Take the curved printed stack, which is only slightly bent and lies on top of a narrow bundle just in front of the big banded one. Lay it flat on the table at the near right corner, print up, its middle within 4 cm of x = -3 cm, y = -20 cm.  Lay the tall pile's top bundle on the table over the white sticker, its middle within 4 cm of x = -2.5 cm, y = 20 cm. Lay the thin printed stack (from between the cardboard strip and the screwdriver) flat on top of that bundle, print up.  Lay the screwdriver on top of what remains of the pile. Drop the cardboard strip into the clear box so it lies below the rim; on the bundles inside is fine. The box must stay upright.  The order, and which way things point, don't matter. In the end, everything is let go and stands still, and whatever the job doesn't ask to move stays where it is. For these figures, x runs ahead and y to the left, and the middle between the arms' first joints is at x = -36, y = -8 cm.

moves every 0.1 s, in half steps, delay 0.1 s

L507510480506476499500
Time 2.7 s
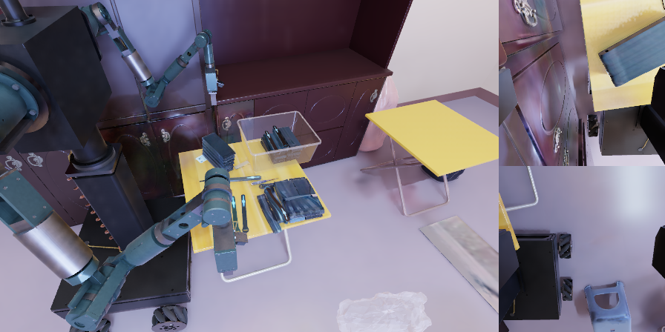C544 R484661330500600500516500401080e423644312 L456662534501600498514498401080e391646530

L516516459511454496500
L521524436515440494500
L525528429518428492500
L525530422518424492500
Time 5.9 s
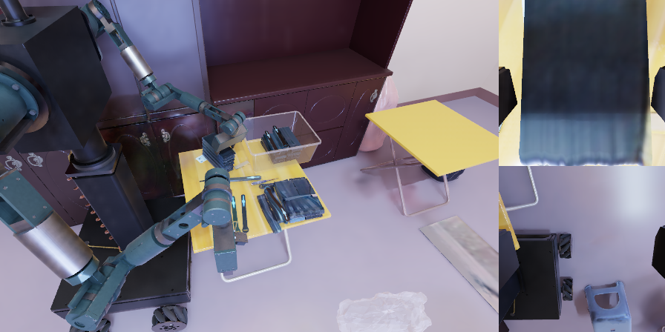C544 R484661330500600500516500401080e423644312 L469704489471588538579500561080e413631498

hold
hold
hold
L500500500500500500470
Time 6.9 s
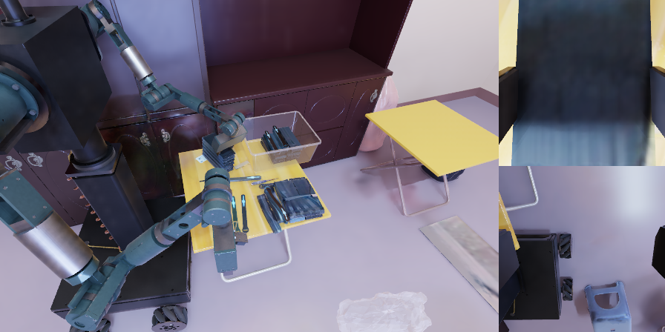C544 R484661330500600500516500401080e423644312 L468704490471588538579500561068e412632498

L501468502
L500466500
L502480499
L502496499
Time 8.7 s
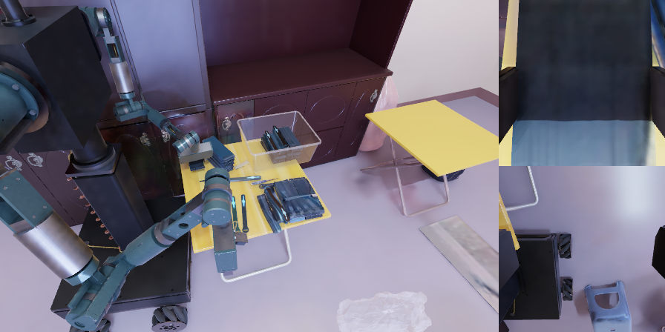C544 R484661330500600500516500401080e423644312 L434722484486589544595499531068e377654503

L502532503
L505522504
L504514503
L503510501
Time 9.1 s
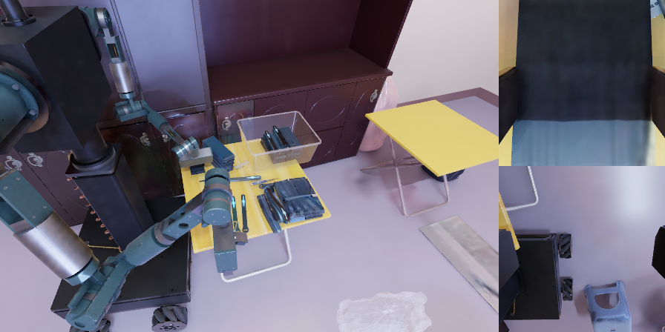C544 R484661330500600500516500401080e423644312 L434727485487588545596500529068e377654504

L503508501
L503504501
hold
hold
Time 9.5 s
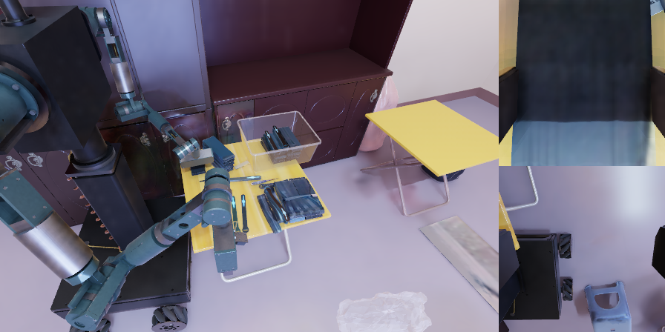C544 R484661330500600500516500401080e423644312 L434728485486588545596500529068e377654504

hold
L500500500500500500514
L500498500500500500513
L506472485500500500506
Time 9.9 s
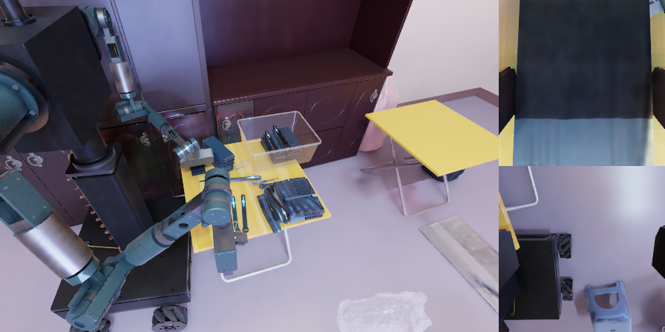C544 R484661330500600500516500401080e423644312 L434728485486588545596500529081e378654504

L511446474
L526432465498520501500
L538426465496540505500
L547432474495556507500
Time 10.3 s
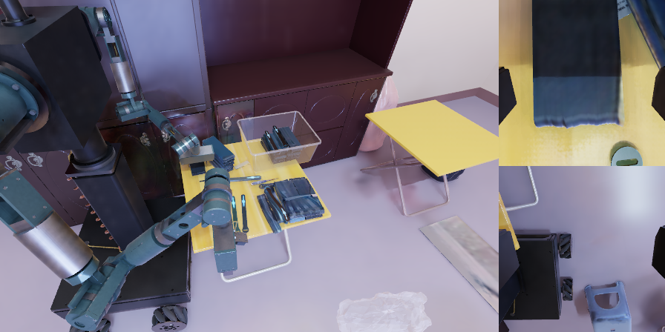C544 R484661330500600500516500401080e423644312 L438717480489588546598501520081e381653503

L553438480495568507500
L558442484494572506500
L559444483494572506500
L562452484497572506500e530488525
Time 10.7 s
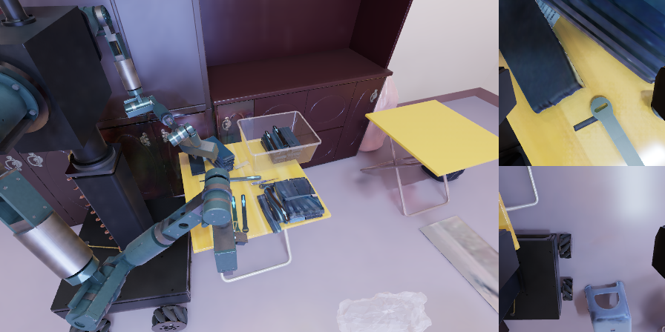C544 R484661330500600500516500401080e423644312 L450703475508591541593508464081e390650508

L568458483497572506500e526488518
L572472481495570507500
L576480481495570507500
L592504481495564507500e536478512
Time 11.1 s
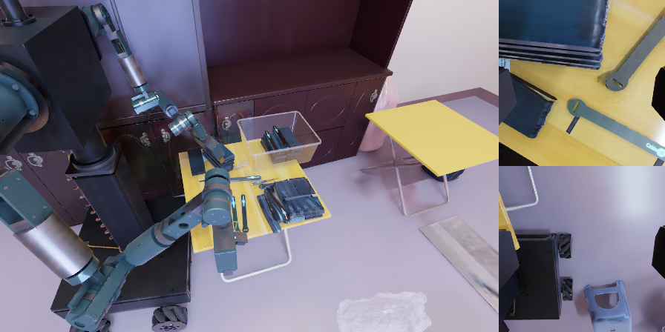C544 R484661330500600500516500401080e423644312 L463697470521593531565510425081e396647513

L609526478497558506500e537476493
L596548479497552506500
L583558484497550506500
L561550494498538505500
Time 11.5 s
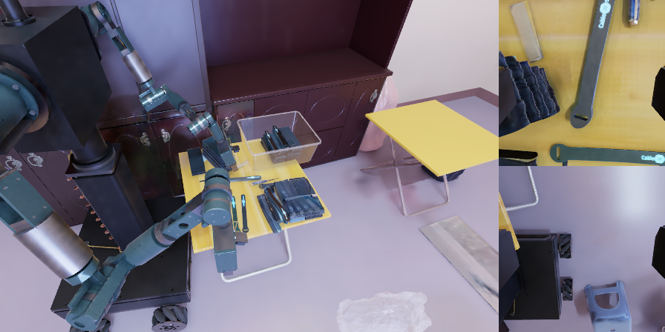C544 R484661330500600500516500401080e423644312 L485706464527595514520509402081e405641514

L545538498499528503500e508494486
L521520497498514501500e496504484
L501506497
hold
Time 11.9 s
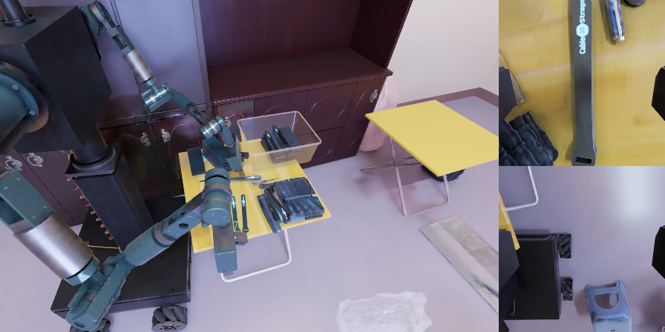C544 R484661330500600500516500401080e423644312 L491711464528595511508509401081e407639513

hold
hold
L507526505500500500460
L516554507502498499460
L517562509503498501473
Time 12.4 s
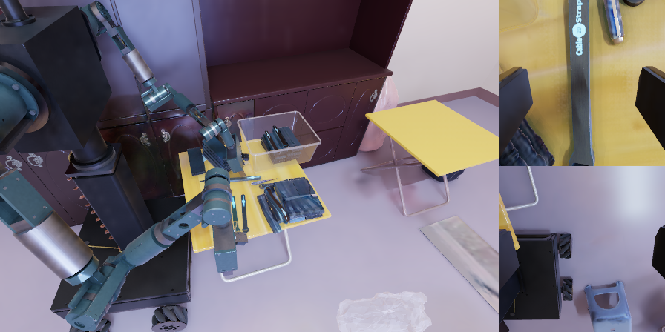C544 R484661330500600500516500401080e423644312 L492715464528595511508509401054e407639512

L516560507500498500489
L513546507500498500495
L507534505
L506522503
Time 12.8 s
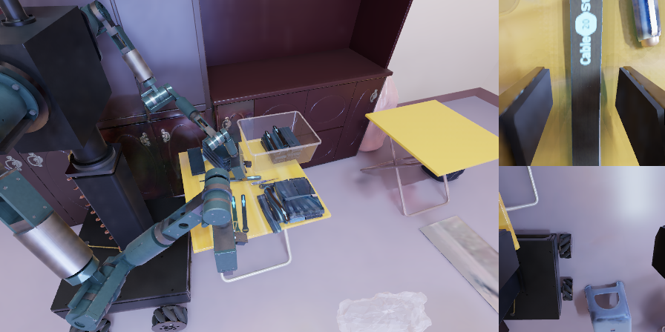C544 R484661330500600500516500401080e423644312 L495727466527596512509509401037e409637509

L506516503
L504508503
hold
hold
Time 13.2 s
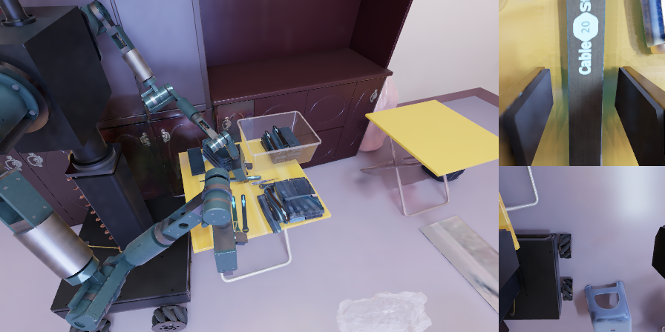C544 R484661330500600500516500401080e423644312 L496729467527596512509509401037e410637507

hold
L500500500500498500464
L499500498500498500464
L499500498500500500483
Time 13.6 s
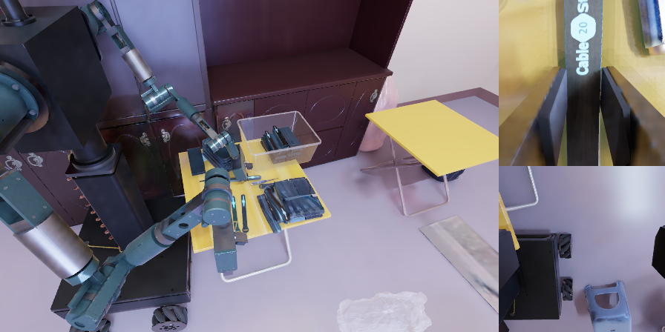C544 R484661330500600500516500401080e423644312 L496729466527596512510509401018e410637507

L500500500500500500484
L500500500500500500484
L500500500500500500484
L495484491
L493466483
L490460478
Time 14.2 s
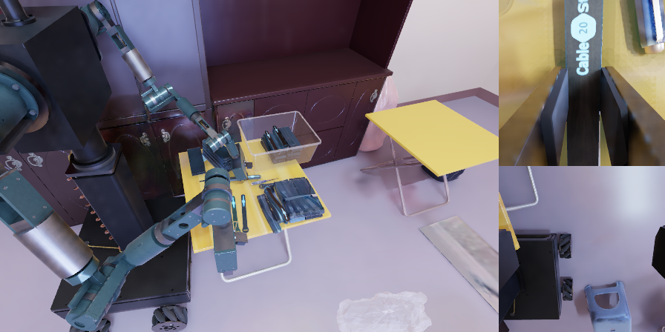C544 R484661330500600500516500401080e423644312 L495725465527596512510509401017e409637507

L490458478
L494476485
L500494496
hold
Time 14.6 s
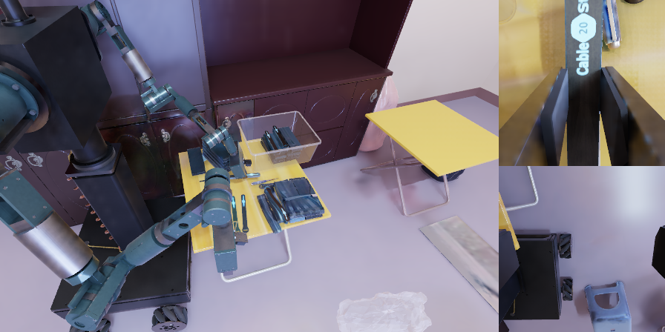C544 R484661330500600500516500401080e423644312 L494720462527596511510509401017e409638508

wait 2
L472482499499484498490
L443466500499468498490
L417454498496456497490
L402444497495446496490
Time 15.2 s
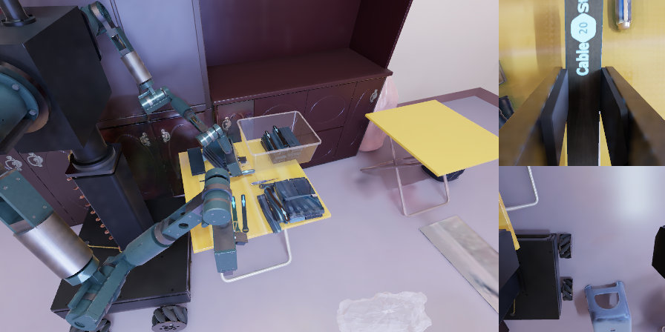C544 R484661330500600500516500401080e423644312 L484713462526595517532508406017e402642507

L394442495495444496490
L393440493496442497490
L392442498496442497490
L389444502495442496490
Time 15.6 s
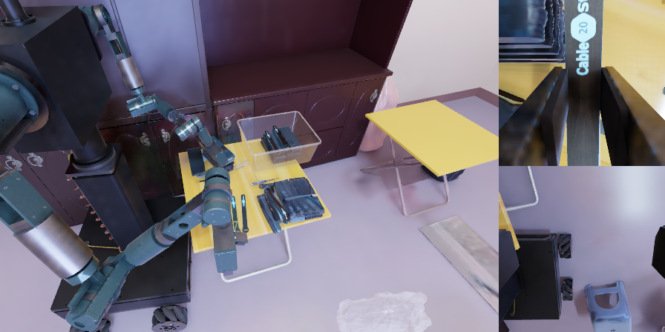C544 R484661330500600500516500401080e423644312 L462700463520595525570505428018e388650504

L388464521495442496490
L389480539495444496490
L405514564496446497490
L425542583496446497490
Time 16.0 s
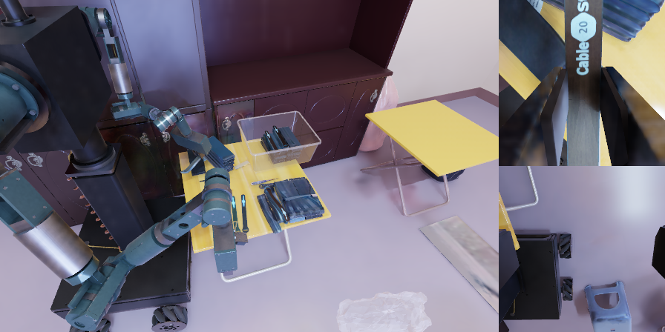C544 R484661330500600500516500401080e423644312 L442695469513595529591500459018e374655502

L445562595497446499490
L461574595497446499490e442512548
L469572593499450498490e455506548
L474566590499454498490
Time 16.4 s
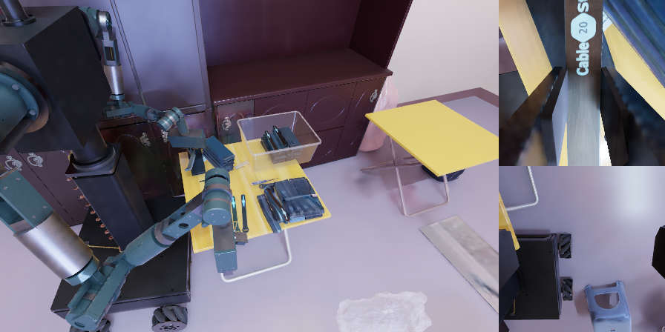C544 R484661330500600500516500401080e423644312 L432707488503595530600498498018e359658509

L480558564499466498490
L486550540499476498490
L493538520500488500490
L495530512e502500524
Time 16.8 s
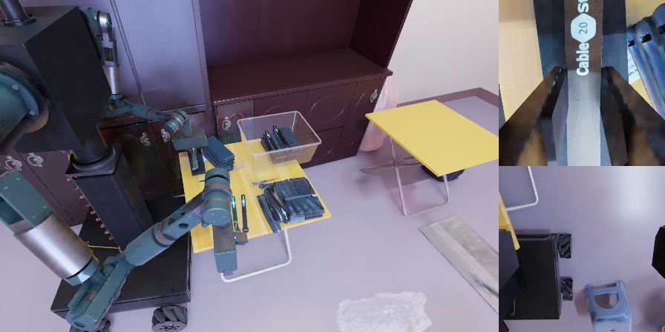C544 R484661330500600500516500401080e423644312 L429719500498596529598496521018e353658513

L498522505e506500527
L500516504
L500512500
L500508500
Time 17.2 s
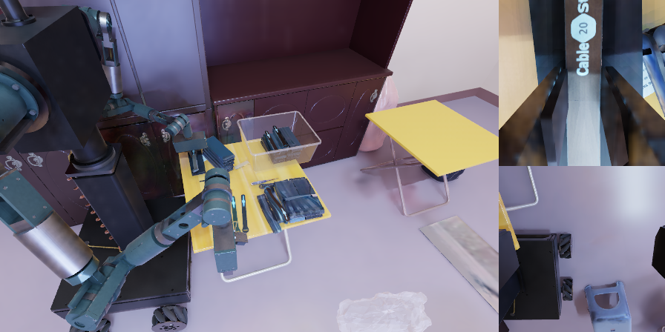C544 R484661330500600500516500401080e423644312 L428724501497596529598497522018e353658516

hold
hold
hold
hold
L500500500500500500514
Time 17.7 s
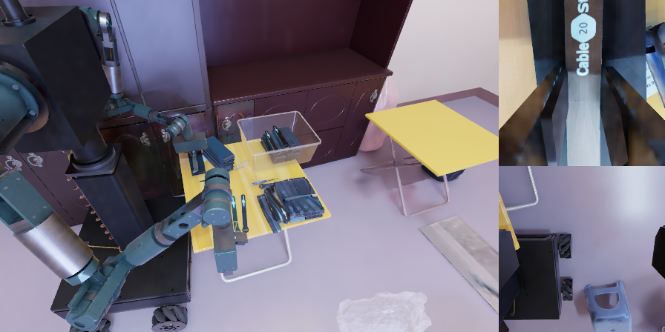C544 R484661330500600500516500401080e423644312 L428724501497596529598497522018e353658516

L500500500500500500514
L502468499500500500507
L502438499
L530428476503518496500
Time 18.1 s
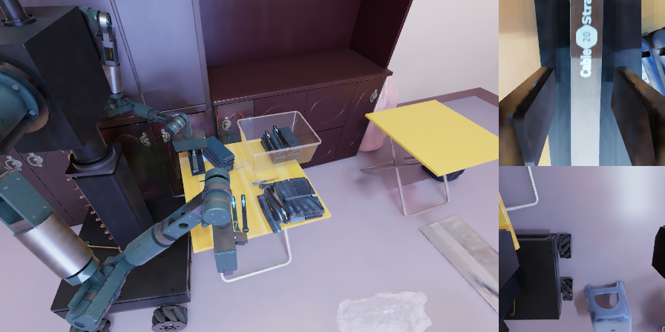C544 R484661330500600500516500401080e423644312 L428718501496596529597497522032e356658516

L556426453507534496500
L576438435509546495500
L587454426510556494500e592486497
L592462426512558493500e591480495
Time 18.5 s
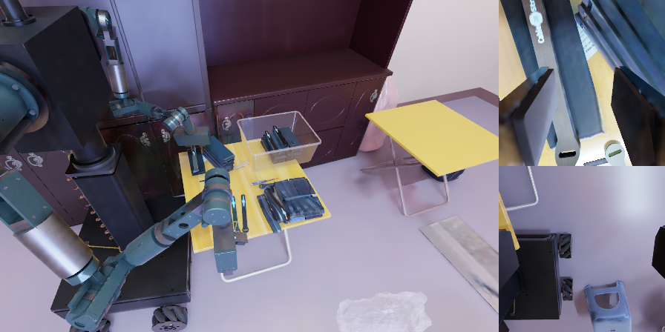C544 R484661330500600500516500401080e423644312 L440706491507594534600494495032e367657514

L597466428514558492500
L601478430514558492500
L602486432514558492500
L606500439513554495500e556474473
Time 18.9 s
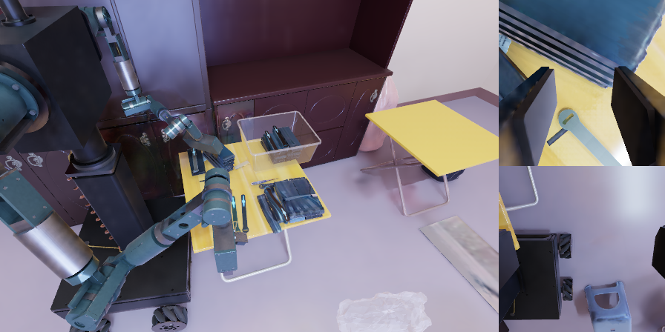C544 R484661330500600500516500401080e423644312 L460701475527590535587492452032e384652512

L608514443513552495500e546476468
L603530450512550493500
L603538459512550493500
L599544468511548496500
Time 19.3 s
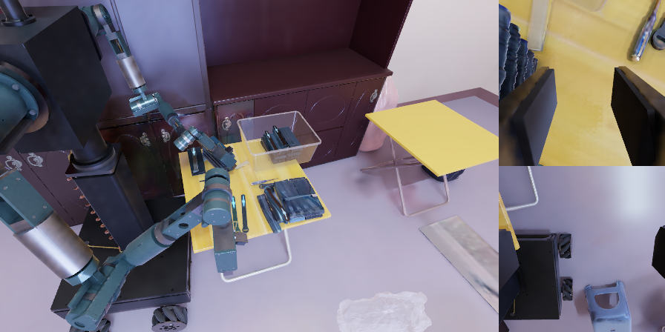C544 R484661330500600500516500401080e423644312 L483706463544585528561494421032e395647508

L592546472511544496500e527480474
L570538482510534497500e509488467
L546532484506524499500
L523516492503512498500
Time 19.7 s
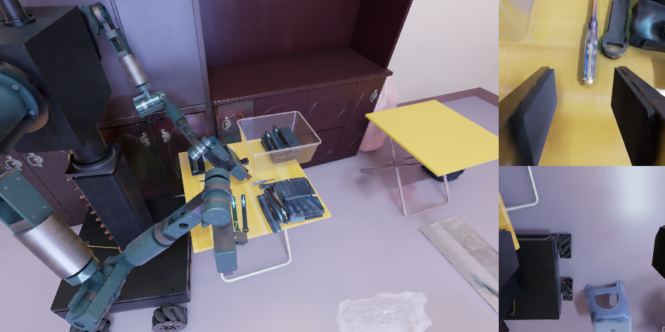C544 R484661330500600500516500401080e423644312 L500716457554582519533500406032e401643504

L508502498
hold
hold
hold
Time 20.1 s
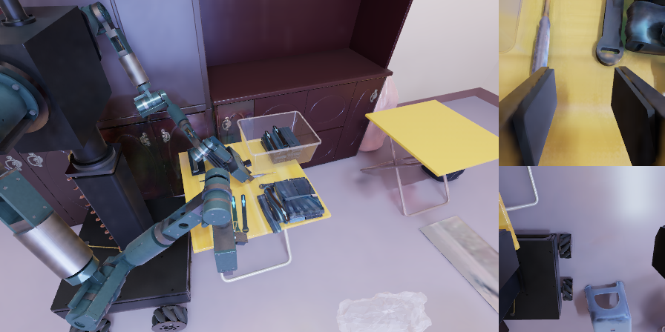C544 R484661330500600500516500401080e423644312 L501716457554582519532500405032e403642503

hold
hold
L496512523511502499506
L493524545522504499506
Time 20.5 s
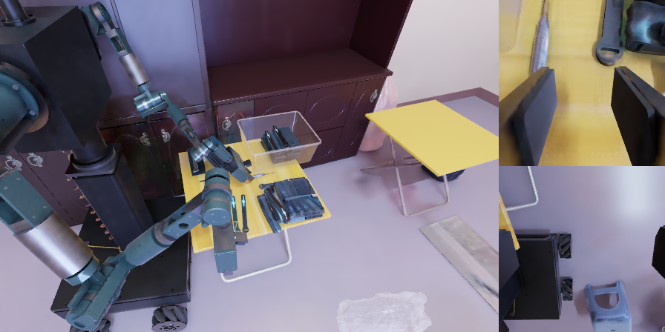C544 R484661330500600500516500401080e423644312 L501716457555581519532501405033e402642503

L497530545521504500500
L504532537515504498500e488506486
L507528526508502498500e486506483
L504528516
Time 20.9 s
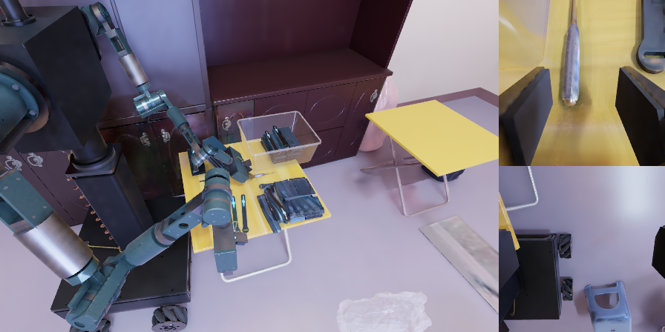C544 R484661330500600500516500401080e423644312 L502722466557577528529513405037e402642503

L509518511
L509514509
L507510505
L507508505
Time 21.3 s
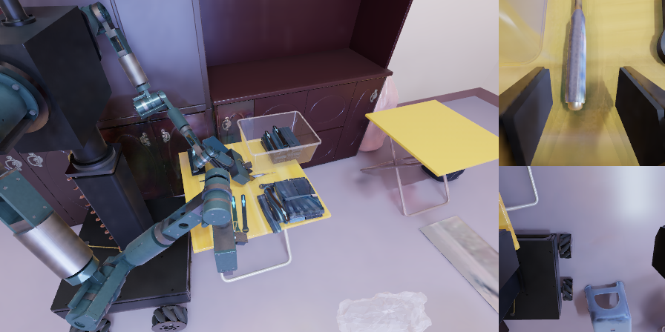C544 R484661330500600500516500401080e423644312 L503726468556577528528514405037e402642502

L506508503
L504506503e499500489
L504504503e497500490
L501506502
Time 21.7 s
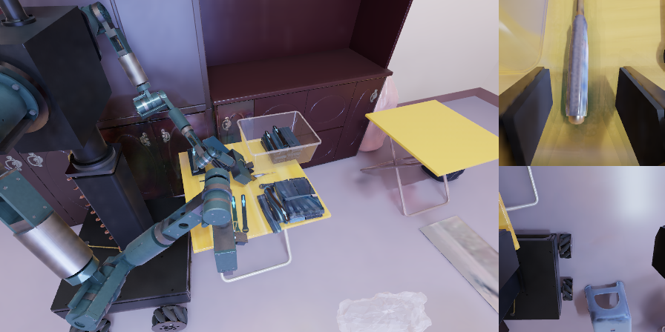C544 R484661330500600500516500401080e423644312 L505727468557577529529514405037e403641501

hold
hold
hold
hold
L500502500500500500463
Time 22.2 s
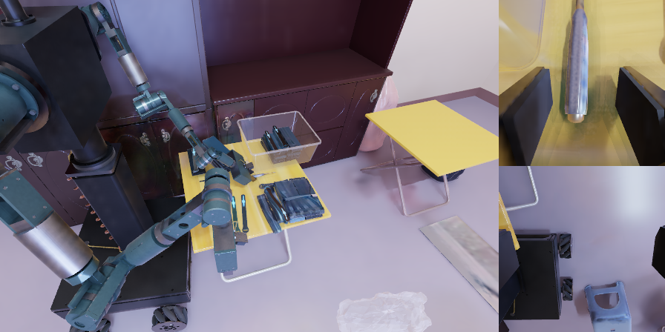C544 R484661330500600500516500401080e423644312 L505728469557577528529514405037e403641500

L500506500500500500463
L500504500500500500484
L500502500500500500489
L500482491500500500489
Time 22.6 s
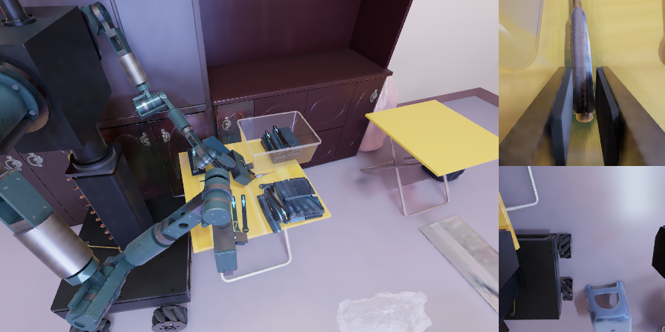C544 R484661330500600500516500401080e423644312 L505728468557577528528514405013e403641500

L499462482500500500489
L500454475
L498456476
L498474485
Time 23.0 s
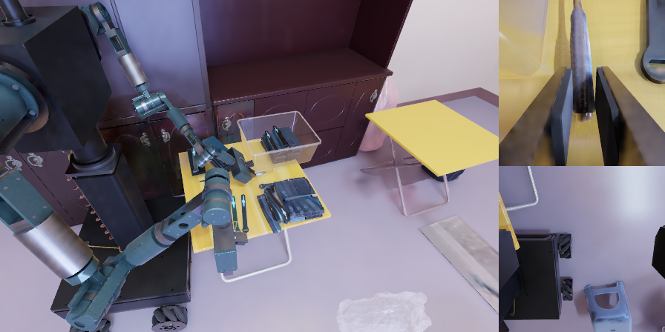C544 R484661330500600500516500401080e423644312 L505720465557577529529514405013e402641499

L500494496
hold
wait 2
L493468495
L486434492
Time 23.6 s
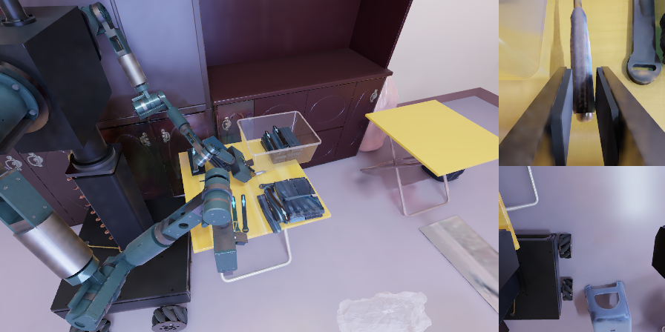C544 R484661330500600500516500401080e423644312 L504718464556577529529514405013e402642499

L478408489
L473388485
L463384491
L456384499
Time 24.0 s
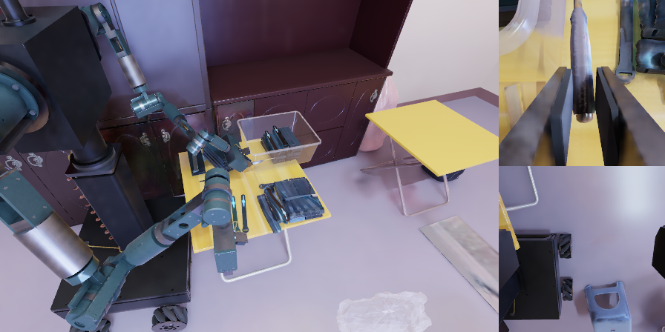C544 R484661330500600500516500401080e423644312 L498694461557577529530514405013e397645502

L435416531499478498490
L417444557497454495490
L410494573494442494490
L412528581494438494490
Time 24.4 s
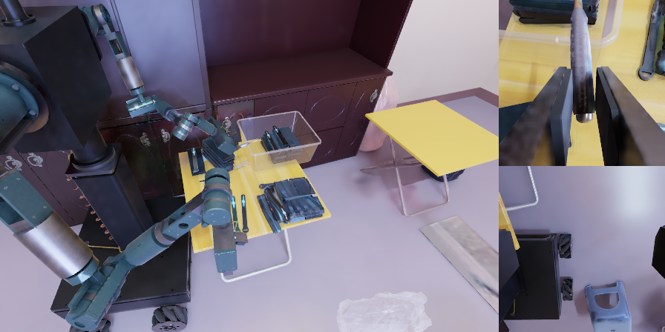C544 R484661330500600500516500401080e423644312 L482681472549576542555510417013e391648501

L418546582497434495490
L425548576496432493490
L449536549496428493490e509492479
L471524525496426493490e545472466
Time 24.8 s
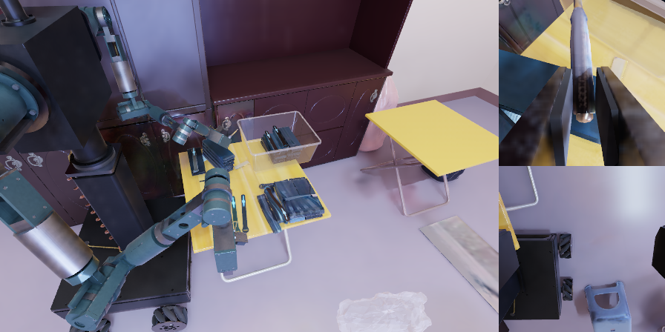C544 R484661330500600500516500401080e423644312 L468690487529576559586506450013e384651498

L489514513497426490490
L488520511496424493490
L493522504496426493490e588448502
L502520503498430492490
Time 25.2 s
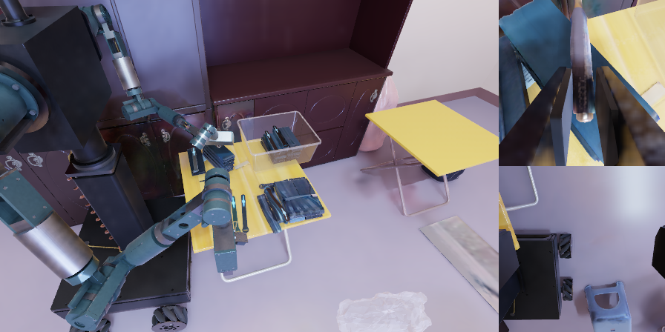C544 R484661330500600500516500401080e423644312 L463696490493577563599499512013e397642492

L506514506499446494490
L505514504500460496490
L504520503501480497490
L504524503
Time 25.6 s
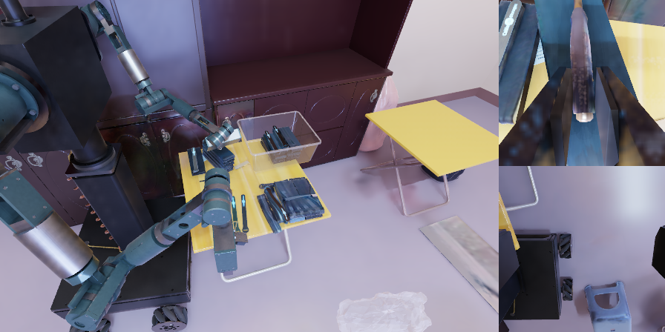C544 R484661330500600500516500401080e423644312 L464699491478578559591496540013e408635494

L500522500
L500516500
L500512500
L501508502
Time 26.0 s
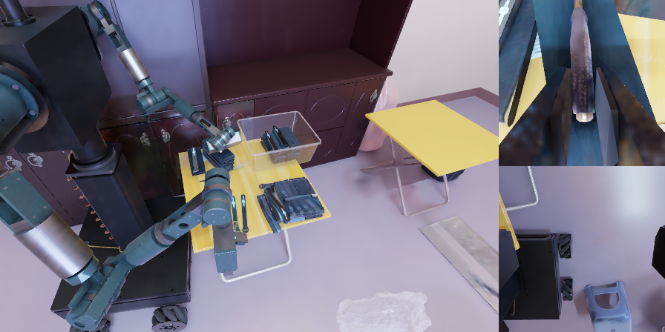C544 R484661330500600500516500401080e423644312 L464704491477578558591496541013e409634494

L501504502
hold
hold
hold
L500500500500500500517
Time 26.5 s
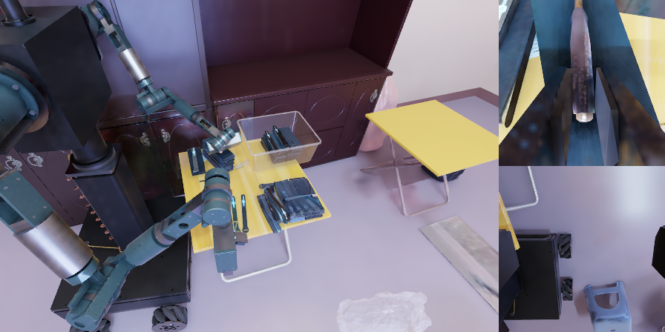C544 R484661330500600500516500401080e423644312 L464705491477578558591496541013e410633494

L500500500500500500517
L503470496500500500508
L507442492
L519456501491524505500
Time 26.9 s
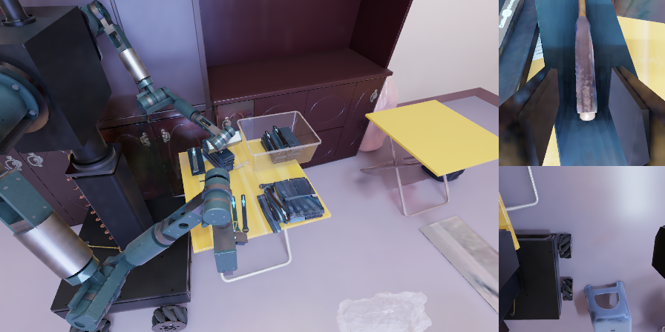C544 R484661330500600500516500401080e423644312 L464699490477578559591496542029e409634496

L527478515483550511500
L523496521481560515500e498520579
L522506522480564518500e500514587
L523508529482566517500
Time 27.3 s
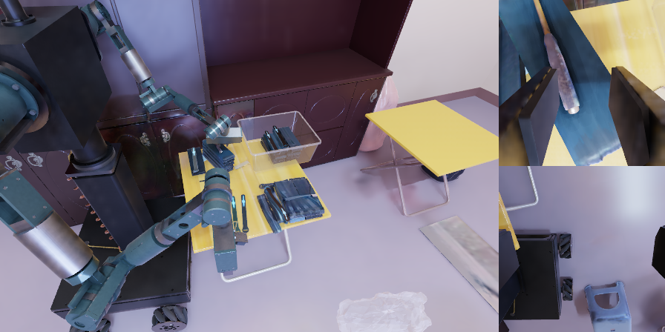C544 R484661330500600500516500401080e423644312 L469696492489583554599508507029e409637505

L521508525482564517500
L521508525482564517500
L521508525480564518500
L519506526482560517500
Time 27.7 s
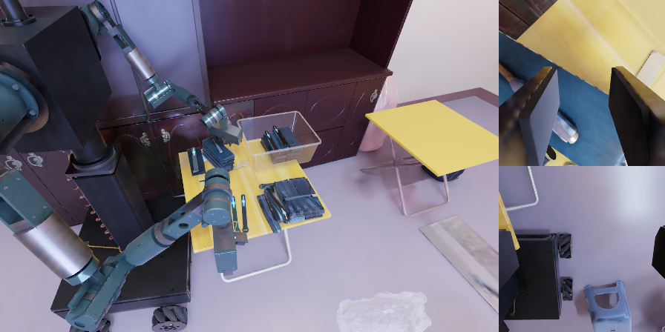C544 R484661330500600500516500401080e423644312 L474698496502590543588519456029e408638520

L520506523483556514500e482506546
L514504517488544511500e483508528
L507506512489530509500
L505502509496516505500
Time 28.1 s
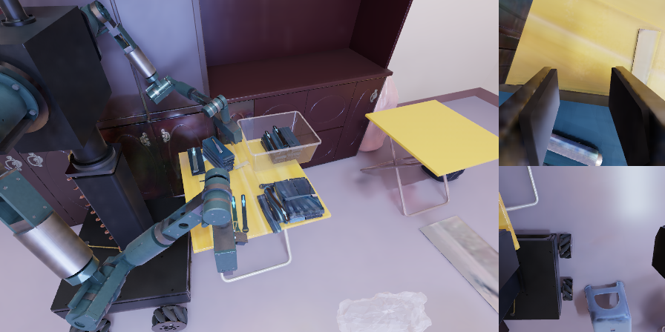C544 R484661330500600500516500401080e423644312 L477700500506595530563520425029e406638530

L502500503
hold
hold
hold
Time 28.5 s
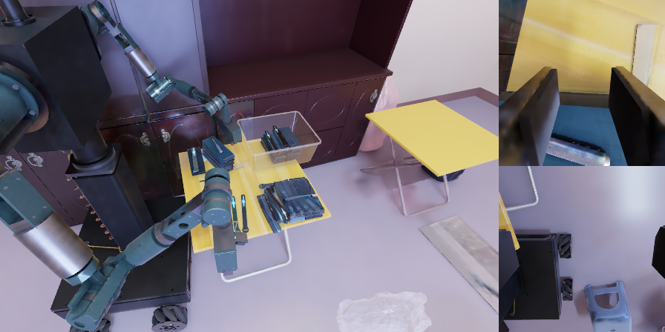C544 R484661330500600500516500401080e423644312 L477700501506596529559520422029e405639531

hold
Le485516481
Le471530456
L495502496e465532446
Le464530440
L497502502e462530432
